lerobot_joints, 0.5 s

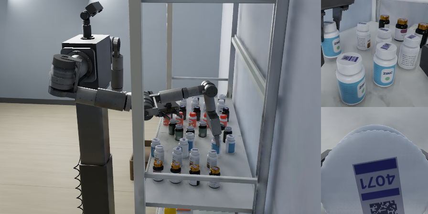R joints 166 -104 -89 -23 -5 87 3, 676 -127 87, 21 4 -98, 16 -99 0, 50. L joints -86 -83 145 -115 -2 25 0, 453 -2 159, 55 -82 -13, -83 -56 1, 67. Camera 558 -1776 867, -10 93 -34, 99 10 0
{"right_j1.pos": 165.7, "right_j2.pos": -104.0, "right_j3.pos": -88.9, "right_j4.pos": -23.0, "right_j5.pos": -5.1, "right_j6.pos": 86.6, "right_j7.pos": 3.3, "right_grip.pos": 62, "left_j1.pos": -86.4, "left_j2.pos": -83.3, "left_j3.pos": 144.9, "left_j4.pos": -115.2, "left_j5.pos": -1.8, "left_j6.pos": 25.2, "left_j7.pos": 0.3, "left_grip.pos": 84}

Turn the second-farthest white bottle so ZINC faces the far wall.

{"right_j1.pos": 161.9, "right_j2.pos": -105.2, "right_j3.pos": -89.3, "right_j4.pos": -36.1, "right_j5.pos": -5.9, "right_j6.pos": 95.9, "right_j7.pos": 2.8, "right_grip.pos": 44, "left_j1.pos": -86.4, "left_j2.pos": -83.3, "left_j3.pos": 144.9, "left_j4.pos": -115.2, "left_j5.pos": -1.8, "left_j6.pos": 25.2, "left_j7.pos": 0.3, "left_grip.pos": 85}
